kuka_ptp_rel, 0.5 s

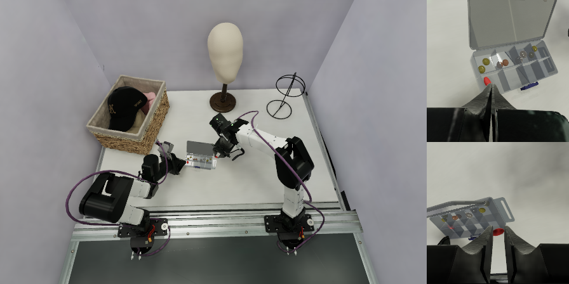R joints 40 109 84 -50 4 76, 302 -19 70, 24 12 -96, -56 -80 -24, 14. L joints -16 83 9 54 23 -15, 284 145 39, 73 -61 -32, -50 -78 37, 0. Camera -170 16 945, 53 -1 -85, -3 -100 0

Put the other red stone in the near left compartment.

R: PTP_REL {A1 13.39, A2 7.79, A3 1.22, A4 13.71, A5 9.13, A6 16.39}
R: GRIP(0.0)
L: PTP_REL {A1 -0.24, A2 0.07, A3 0.03, A4 0.08, A5 -0.22, A6 -0.10}
